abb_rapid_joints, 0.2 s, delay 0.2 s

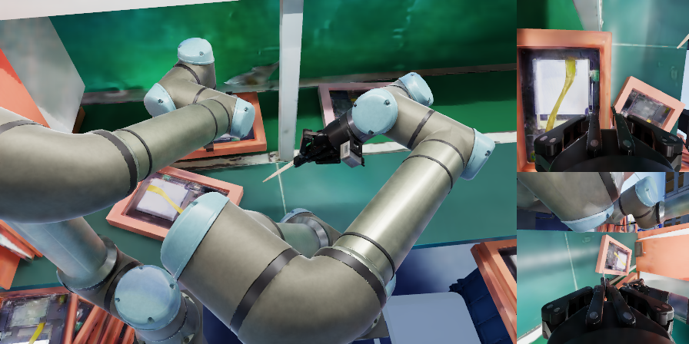R joints 43 -125 130 -68 -58 -44, 290 -125 230, 11 66 -74, 13 73 67, 3. L joints 57 -91 119 -118 -90 -124, 442 98 137, 0 0 -100, -100 -4 0, 25. Camera -260 25 942, 59 -6 -80, -10 -100 0
T_ROB_R: MoveAbsJ [43.4,-124.7,130.1,-68.1,-58.1,-43.9], vmax, fine, tool0;
T_ROB_R: g_MoveTo 2.7;
T_ROB_L: MoveAbsJ [57.2,-90.9,118.8,-118.4,-89.6,-124.1], vmax, fine, tool0;
T_ROB_L: g_MoveTo 24.6;

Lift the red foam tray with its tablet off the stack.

T_ROB_R: g_MoveTo 0.0;
T_ROB_L: MoveAbsJ [61.8,-73.1,106.5,-123.8,-89.6,-118.5], vmax, fine, tool0;
T_ROB_L: g_MoveTo 0.4;
